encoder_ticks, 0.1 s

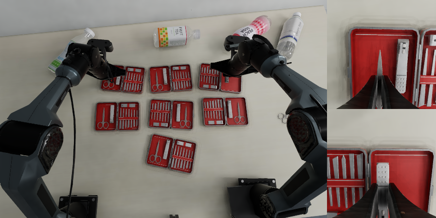R joints 5 122 -84 -3 49 19, 437 -273 39, 15 -4 -99, -20 -98 1, 13. L joints -9 132 -100 1 54 -5, 472 183 38, 17 -3 -99, -19 -98 0, 5. Camera 156 -4 702, 24 -1 -97, -9 -100 -1
2108,3438,1094,2015,2601,2260,13,1945,3545,914,2064,2663,1995,5

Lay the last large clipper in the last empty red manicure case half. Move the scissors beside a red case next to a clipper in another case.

2106,3444,1099,2014,2590,2264,0,1954,3567,905,2063,2647,2005,0
